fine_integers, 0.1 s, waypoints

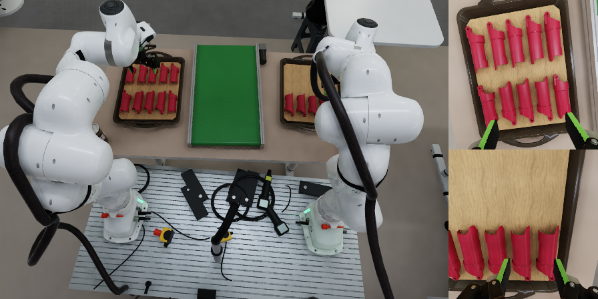R 478 -459 96, -10 -2 -99, -4 -100 3, 64. L 469 336 200, 14 0 -99, -1 -100 0, 88. Camera -274 3 1085, 42 0 -91, 4 -100 1
47791,-45876,9568,31126,-693,-1565,6379,46920,33627,20048,31341,-101,2148,8760

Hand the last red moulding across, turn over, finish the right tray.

44513,-37986,14068,31336,-227,1638,8780,46908,33595,19996,31277,-235,2112,8780
